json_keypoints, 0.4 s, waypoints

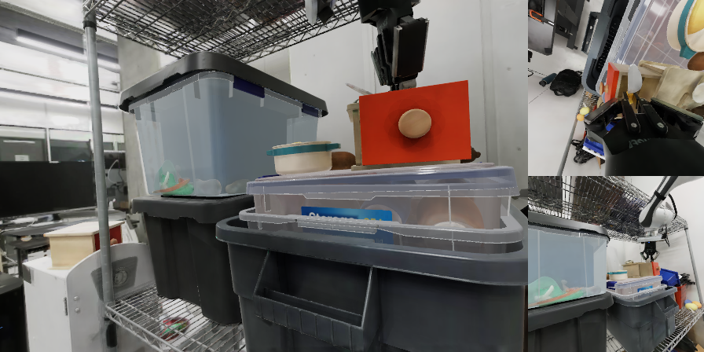R 666 -167 342, 24 -5 -97, 86 47 19, 17. Camera 273 -242 260, 77 64 -2, 64 -77 -6
{"arm": {"points": [636.2, -161.4, 458.5, 649.5, -175.8, 338.6, 681.7, -158.0, 345.9]}}

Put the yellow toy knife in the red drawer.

{"arm": {"points": [658.1, -185.0, 449.5, 670.0, -181.6, 329.8, 686.6, -170.7, 333.4]}}
